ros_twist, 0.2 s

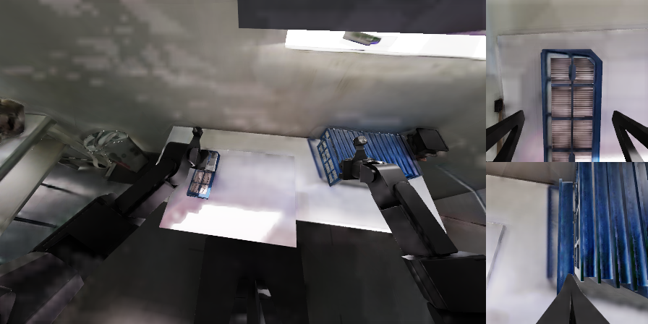R 500 -322 100, 58 5 -81, 10 -100 1, 0. L 493 213 111, 34 -5 -94, -14 -99 0, 98. Base. Camera 218 26 634, 47 5 -88, 4 -100 -3

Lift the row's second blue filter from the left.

right_twist: {linear: {x: -0.045, y: -0.004, z: 0.000}, angular: {x: -0.01, y: 0.02, z: -0.01}}
right_gripper: {position: 0.000}
left_twist: {linear: {x: 0.000, y: 0.000, z: 0.000}, angular: {x: 0.00, y: 0.00, z: 0.00}}
left_gripper: {position: 0.100}
cmd_vel: {linear: {x: 0.000, y: 0.000}, angular: {z: 0.00}}
